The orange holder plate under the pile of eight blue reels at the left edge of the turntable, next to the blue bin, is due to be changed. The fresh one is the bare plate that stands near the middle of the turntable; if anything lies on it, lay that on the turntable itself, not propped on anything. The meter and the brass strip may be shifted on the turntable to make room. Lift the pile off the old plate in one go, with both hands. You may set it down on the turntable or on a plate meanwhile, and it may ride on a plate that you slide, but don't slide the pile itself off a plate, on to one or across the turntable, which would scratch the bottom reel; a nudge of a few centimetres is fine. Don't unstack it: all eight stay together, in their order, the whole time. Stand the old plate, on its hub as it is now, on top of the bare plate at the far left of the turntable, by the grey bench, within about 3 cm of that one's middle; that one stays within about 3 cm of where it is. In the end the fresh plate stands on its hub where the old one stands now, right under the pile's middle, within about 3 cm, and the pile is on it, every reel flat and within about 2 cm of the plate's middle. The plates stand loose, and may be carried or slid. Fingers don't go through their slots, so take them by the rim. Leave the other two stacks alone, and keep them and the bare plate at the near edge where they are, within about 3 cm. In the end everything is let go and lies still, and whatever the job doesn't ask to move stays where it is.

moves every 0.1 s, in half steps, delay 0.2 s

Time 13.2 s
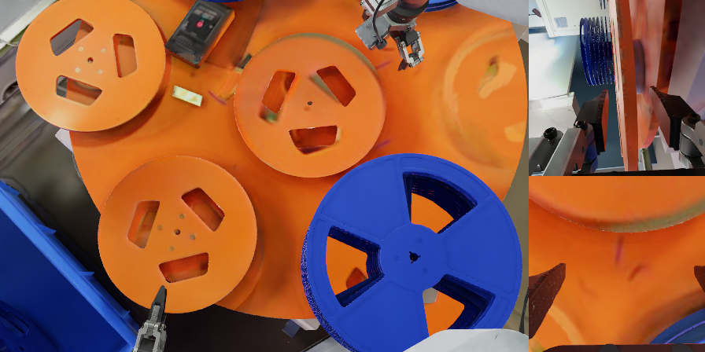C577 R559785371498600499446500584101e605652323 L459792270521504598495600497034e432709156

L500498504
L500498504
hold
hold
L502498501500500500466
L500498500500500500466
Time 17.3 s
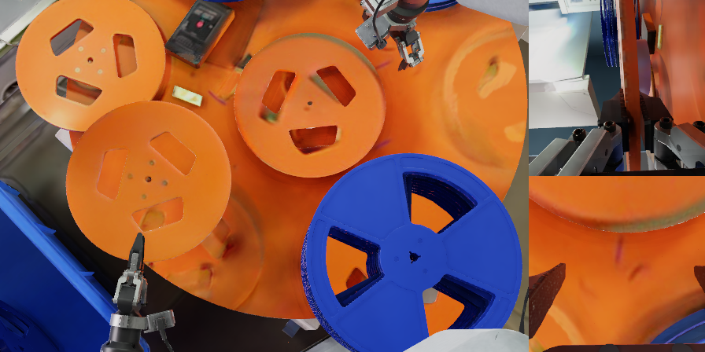C577 R559785371498600499446500584101e605652323 L449775293511497599496600503008e429709161

L445496618502488501493
L442496616502488501493
L441498618500486500493
L441498618499486502493
L442496616501488503493
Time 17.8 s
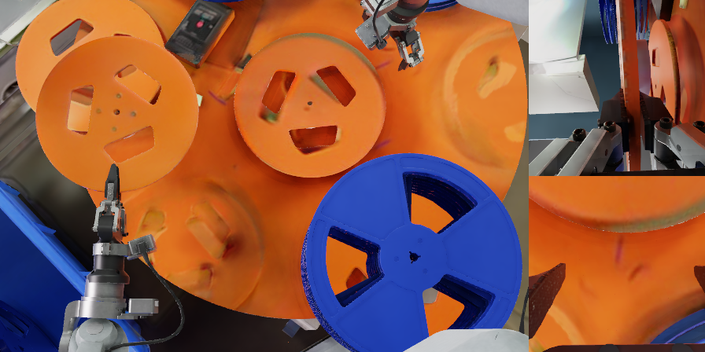C577 R559785371498600499446500584101e605652323 L437774322501497600496600503008e433718177

L440496615501488503493
L447506597499488502493
L457514579500490500493
L474530541
L485538512
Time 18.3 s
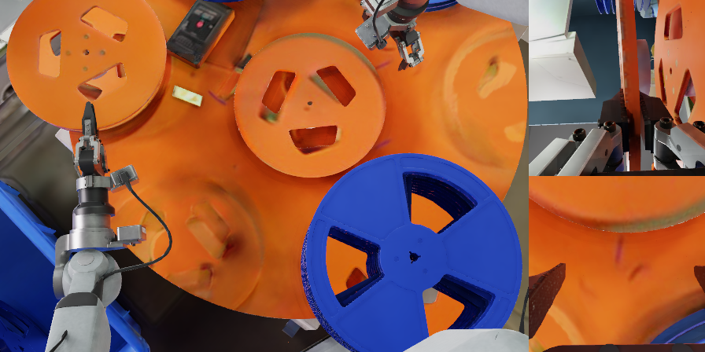C577 R559785371498600499446500584101e605652323 L425774348491496600496600503008e439724198

L489540494493500501493
L497538494488500501493
L499516497495500502493
L503504499
hold
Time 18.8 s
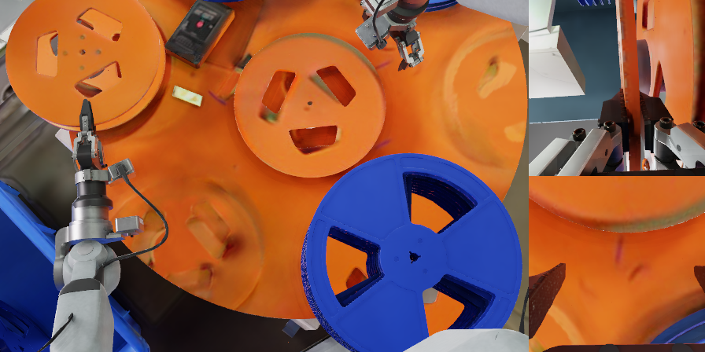C577 R559785371498600499446500584101e605652323 L422782351489500599496600500008e443725206

L502502501
hold
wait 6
L501510503496500500520
L500520504492500498520
R495524502500498500500 L502518479492500498516
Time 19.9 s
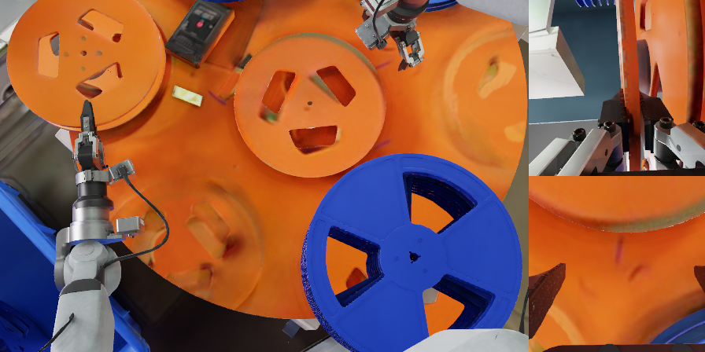C577 R559785371498600499446500584101e604652324 L422783351489500599495600499009e442725205

R490548502500496500500 L505518446494500499505
R481566497500494500500 L507520413494500499500
R477570497500494500500 L512518398495500497500
R472544488 L517494394481508484500
R469516482 L518472397469514468500
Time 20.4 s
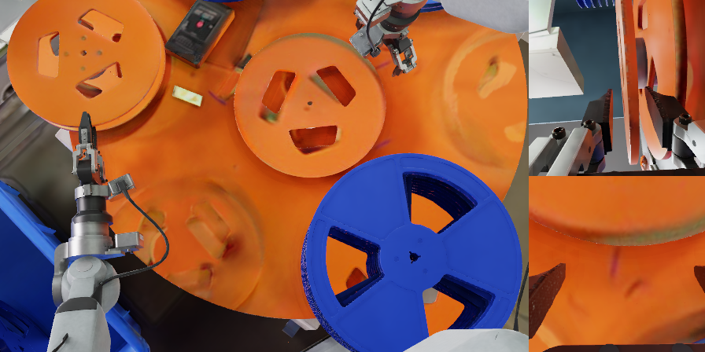C577 R557795371498600499443500582101e600657325 L423782342489502599495600498026e438722195

R451500472498496504500e475488505 L519440406465518464500
R433498460497492505500e466486505 L533438416462520460500
R419498449497488505500 L551450416460524464500
R404500437495488506500 L560464414460530468500
R397500429492488507500 L579486413460534472500
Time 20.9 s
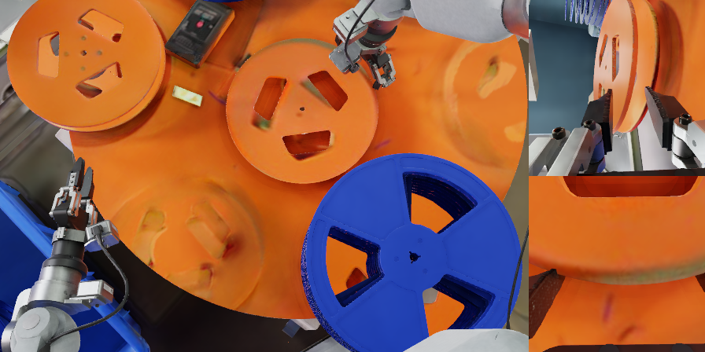C577 R547799365497600498441500581101e592660326 L426774319507531595522592469026e421703169

R397500426493488510500 L584498417460534477500
R404500425494488508500 L594508414458536476500
R407500422492488507500e445496501 L593508413457538478500
R404500421492488507500e440496498 L588508413457538478500
R411500424495486506500 L588506413460536477500
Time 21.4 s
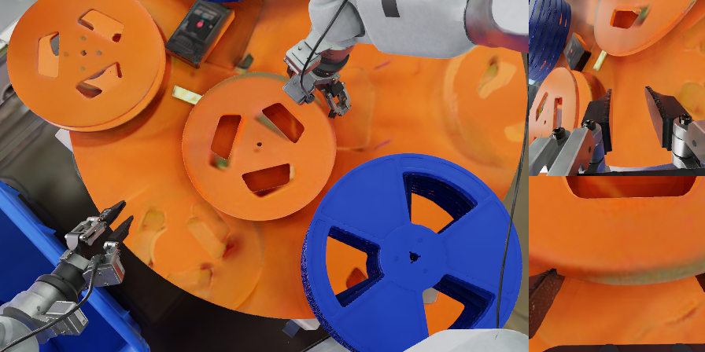C577 R524799349492599492434500575101e583660326 L449773298544555571527567431026e414687163

R415500422495488506500 L588510413460536477500
R410500417492488507500 L589512411457536478500
R410500413492488507500 L586510414457536478500
R414498414493490505500 L586510414460536477500
R429498425493490505500e449504489 L574510423463532481500
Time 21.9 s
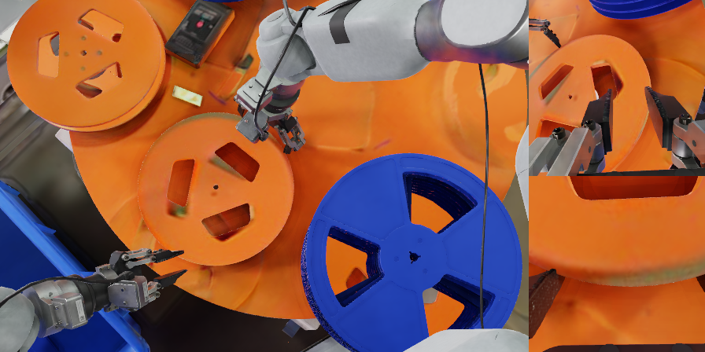C577 R505799333488598487427500569101e572661325 L472774279572561534513536408026e413688169

R437498431493490505500e454504489 L564510430466528482500
R457500453496494503500 L546508447475520487500
R465500464498496504500 L531510458481516493500
R485498485 L514506473488508496500
R500496500 L503506486494502499500
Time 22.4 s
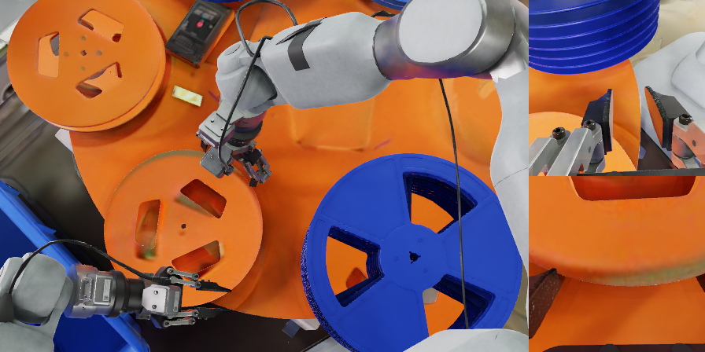C577 R488799316486597481422501563101e561662323 L493776261586551495490507401026e414696181

R512476515 L496506487e490484506
R520456526 L498506487e488480510
R517446529 L496506487
R513446518 L498506486
R504466505 L498506487
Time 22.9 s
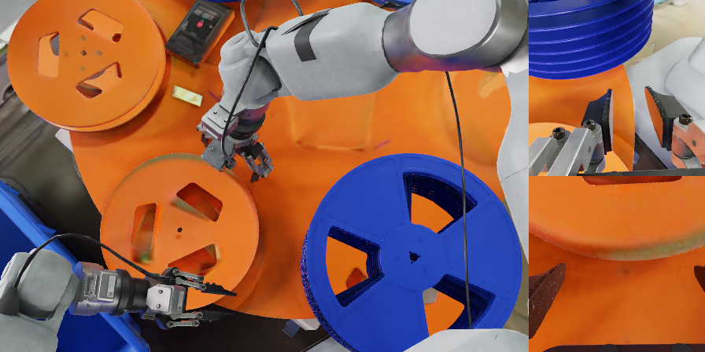C577 R490793319485597480422500563101e563659324 L494776260586550492488505401026e414695184

R500488500 L498506487
R498498495 L498504487
R498500495 L498504487
R500500496 L498504487
R500500496 L498504487
R497500496 L498506487
R499500497 L499506488
L500504491
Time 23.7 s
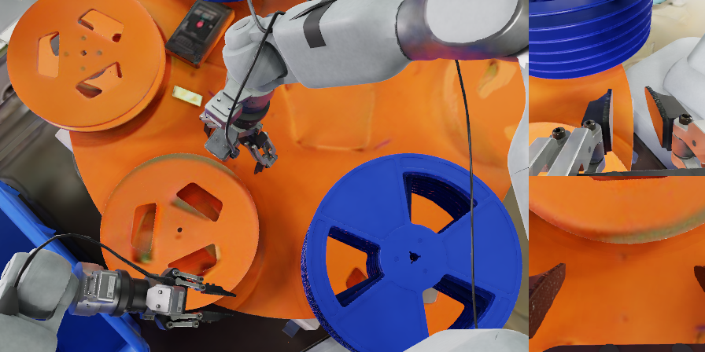C577 R491788321485597481422500562101e566655325 L494776259586550492488504401026e413695184

L499502493
L501502494
L501502494
L501502494
L501502494
L501502494
L501502494
L500502496
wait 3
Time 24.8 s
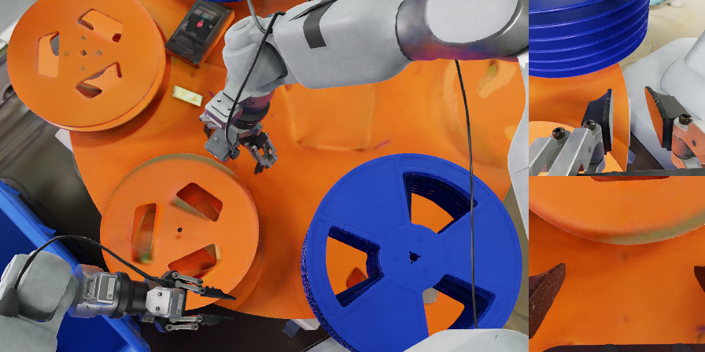C577 R491788321485597480422500562101e567654325 L494776258586550491488504401026e414695184

hold
R520488508 L503502504500500500540
R544478516499504502500 L505504507500500500540
R585462535498510504500 L509506509501500498540
R613452543497510505500 L508506511502500501540
R626446548496512507500 L510508514500500500533e497494523
R626444543496512507500 L513508518500500500520e496494529
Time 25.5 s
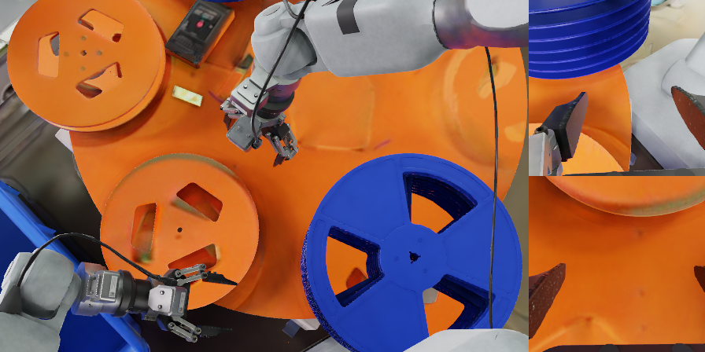C577 R503782325482596480424499565101e579650325 L495777259586550491488504401074e414695185

R630448541496512507500 L513512523502500501507
R631450539495514509500 L515512524
R637460531494516511500 L518514525
R641470524496518512500 L519516528
R643482511495522513500 L520518531e506508539
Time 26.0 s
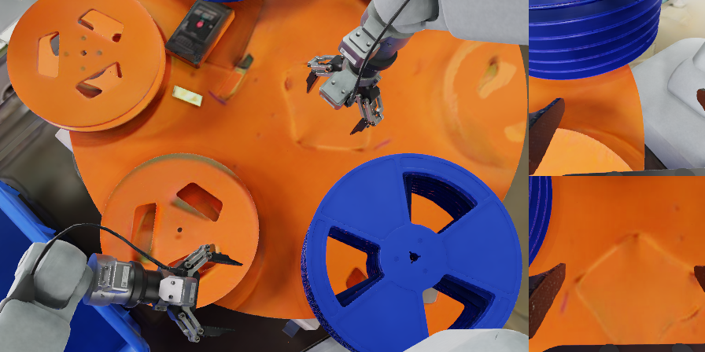C577 R536769336472594479432496573101e613641319 L499780263587549491488504401100e414696191

R642488504493524514500 L521518533e507506542
R644496492493526514500 L519516533
R644498487493528517500 L521516533
R639500467493528519500 L519518533
R636500456493530519500 L520516531
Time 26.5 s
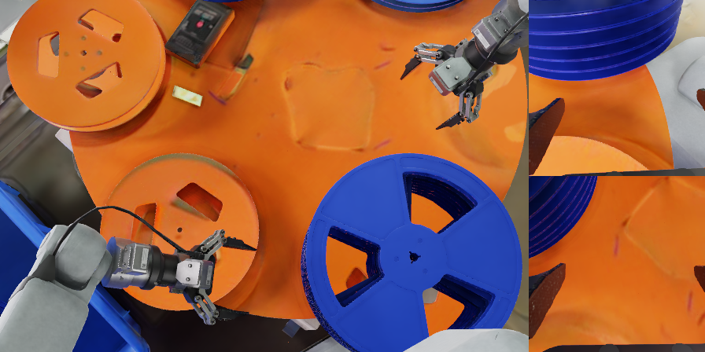C577 R572766336457588481448493585101e646647297 L504784270587549491488504401100e417700199

R620498438492532520500 L517514527
R612496432494532520500 L516514526
R596502415494532520500 L514514525
R589514398492532520500 L512512524e508502531
R558532379492532520500 L511510522e508500529
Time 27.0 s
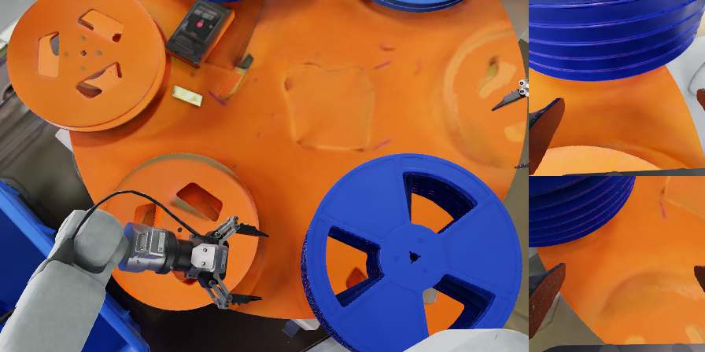C577 R604766320439578488473494596101e667669254 L509788276587549491488504401100e420703205

R538546371491532518500 L509510521
R505556365491526518500 L510508519
R483562367492524516500 L509506518
R475556379493520514500 L506504514
R477548393492518511500 L504504513
